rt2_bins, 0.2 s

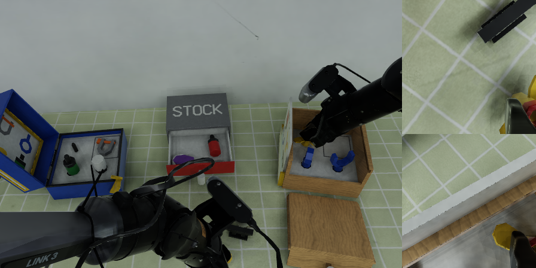R 481 -162 75, 36 41 -84, 75 -66 0, 19. L 247 39 37, 20 -27 -94, -81 -59 0, 24. Camera 24 42 581, 67 2 -74, -1 -100 -4

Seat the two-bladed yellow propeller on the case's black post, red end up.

0 128 128 128 128 128 128 239 128 128 129 128 128 128 216
